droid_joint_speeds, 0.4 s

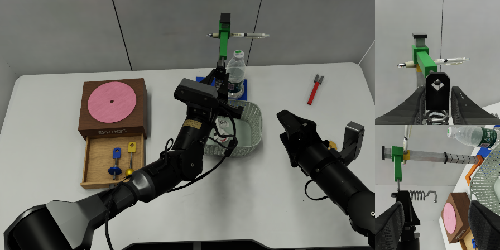R joints 21 58 -37 68 3 12, 313 -182 307, 88 38 -29, -20 -25 -95, 58. L joints -49 107 -76 -48 -38 42, 432 -55 325, 92 -39 0, -39 -92 1, 21. Camera 11 6 880, 48 2 -88, -2 -100 -3

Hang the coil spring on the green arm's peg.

[0.00, 0.00, 0.00, 0.00, 0.00, 0.00, 0.41, 0.00, 0.00, 0.00, 0.00, 0.00, 0.00, 0.89]
